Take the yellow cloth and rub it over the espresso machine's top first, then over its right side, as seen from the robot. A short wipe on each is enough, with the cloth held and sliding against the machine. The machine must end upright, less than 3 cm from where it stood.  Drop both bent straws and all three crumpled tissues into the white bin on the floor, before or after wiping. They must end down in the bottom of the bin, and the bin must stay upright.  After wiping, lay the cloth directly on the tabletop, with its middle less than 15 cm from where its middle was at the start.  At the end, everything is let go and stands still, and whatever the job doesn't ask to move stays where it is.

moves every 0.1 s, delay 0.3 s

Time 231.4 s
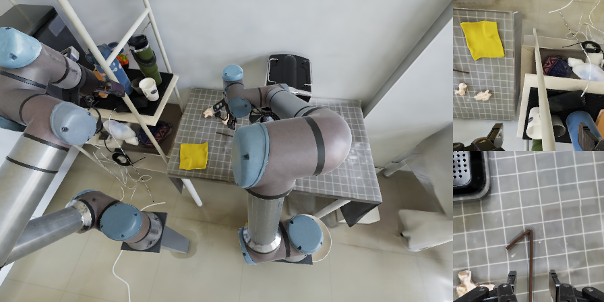C561 R501707402500600500472500404042 L397625378504587549400500508088

R497554499
R498543499
R498532499
R499525499
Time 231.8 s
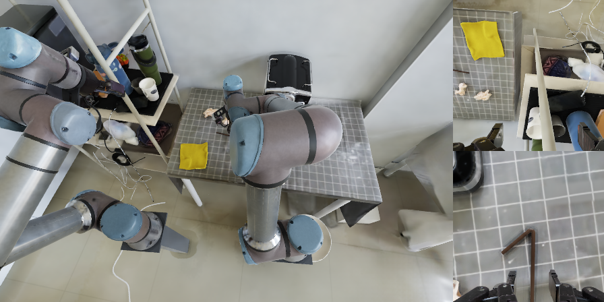C561 R501719402500600500472500404042 L397625378504587549400500508088

R499516499
R499510499
R499506499
R499503499
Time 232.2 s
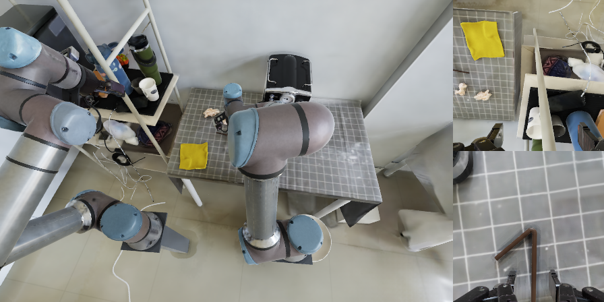C561 R500728402500600500472500404042 L397625378504587549400500508088

R499502499500500500460
R499501499500500500460
R499501499500500500460
hold
